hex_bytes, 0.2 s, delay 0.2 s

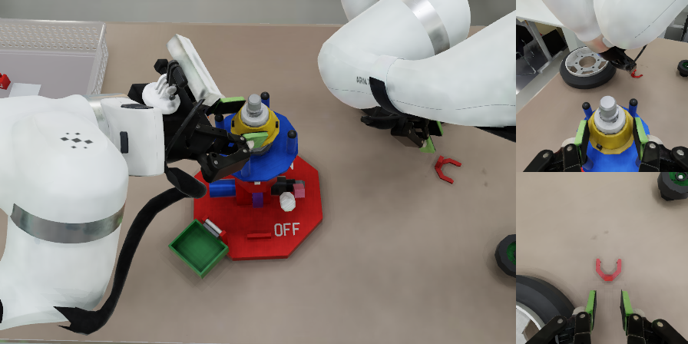R 263 798 487, 44 87 -24, -49 0 -87, 29. L -18 622 403, 76 50 42, 48 1 -88, 51. Camera 861, -1 88 47, 100 1 0

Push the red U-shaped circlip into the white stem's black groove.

800800800800800800A4E8128077F4800800800DD7
